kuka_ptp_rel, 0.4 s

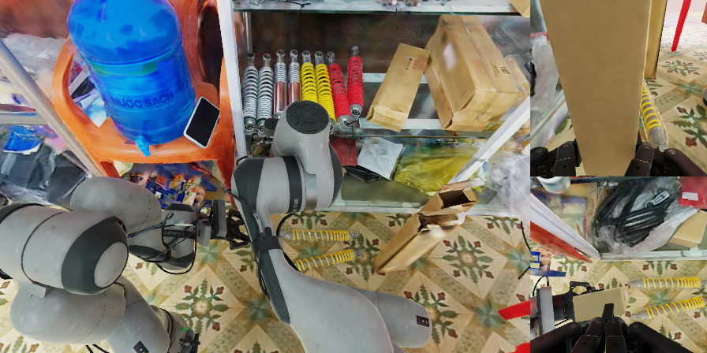R joints -13 -57 31 -138 28 102 11, 319 -81 473, 29 8 -95, -6 -99 -10, 0. L joints -45 -5 26 -165 -105 123 159, 308 -5 173, 11 -91 -41, -99 -12 0, 53. Camera -119 -43 1143, 56 0 -83, -1 -100 -1

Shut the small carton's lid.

R: PTP_REL {A1 -3.28, A2 -6.57, A3 -5.28, A4 -2.99, A5 1.02, A6 1.53, A7 6.41}
R: GRIP(0.2)
L: PTP_REL {A1 1.61, A2 -9.15, A3 0.39, A4 -2.59, A5 5.76, A6 4.96, A7 -6.20}
L: GRIP(12.3)
